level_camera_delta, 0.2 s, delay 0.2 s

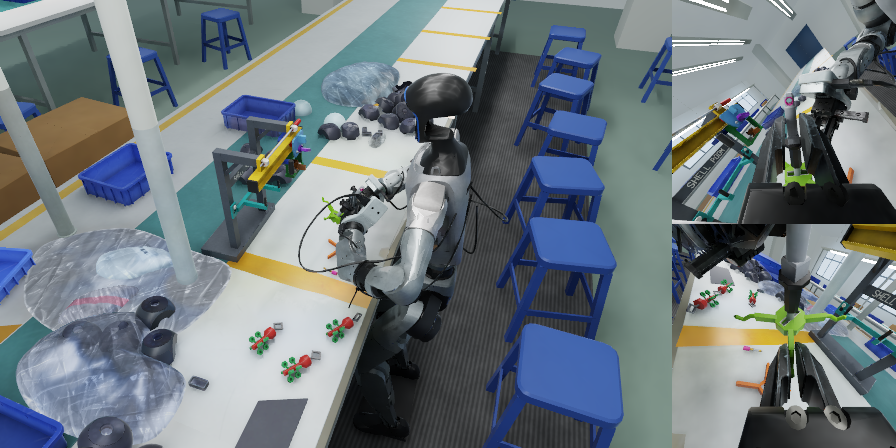R 28 761 988, -77 16 -62, -62 -39 68, 6. L 51 681 952, 11 -14 98, 73 69 1, 12. Camera 893, 0 63 78, 100 0 0

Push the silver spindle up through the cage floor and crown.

R504496498499503501494 L502498500502501500488
